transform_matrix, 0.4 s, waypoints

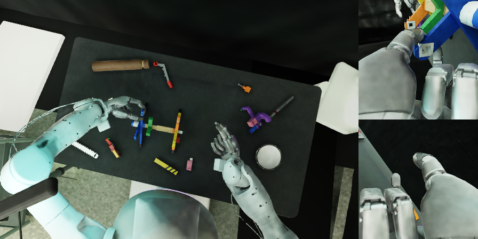R 428 -136 130, 65 73 21, -28 -3 96, 37, tips -52 -73 200, -48 -118 200, -27 -79 96, -7 -82 91, 12 -87 82. L 421 174 133, -36 -87 -35, 70 0 -71, 27, tips -51 77 194, -50 115 195, -26 78 96, -7 82 92, 11 86 82. Camera 381 10 1287, 4 1 -100, 16 -99 0
right matrix: -0.709 -0.285 0.646 0.428 0.679 -0.028 0.733 -0.136 -0.191 0.958 0.213 0.130; gripper: 0.037; thumb: -0.052 -0.073 0.200; index: -0.048 -0.118 0.200; middle: -0.027 -0.079 0.096; ring: -0.007 -0.082 0.091; little: 0.012 -0.087 0.082
left matrix: -0.616 0.703 -0.355 0.421 0.498 -0.002 -0.867 0.174 -0.611 -0.711 -0.349 0.133; gripper: 0.027; thumb: -0.051 0.077 0.194; index: -0.050 0.115 0.195; middle: -0.026 0.078 0.096; ring: -0.007 0.082 0.092; little: 0.011 0.086 0.082

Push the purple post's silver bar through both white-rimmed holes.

right matrix: -0.444 -0.125 0.887 0.435 0.890 -0.178 0.420 -0.187 0.105 0.976 0.191 0.113; gripper: 0.039
left matrix: -0.616 0.704 -0.355 0.421 0.498 -0.002 -0.867 0.174 -0.611 -0.711 -0.349 0.133; gripper: 0.000; thumb: -0.051 0.076 0.194; middle: -0.026 0.078 0.097
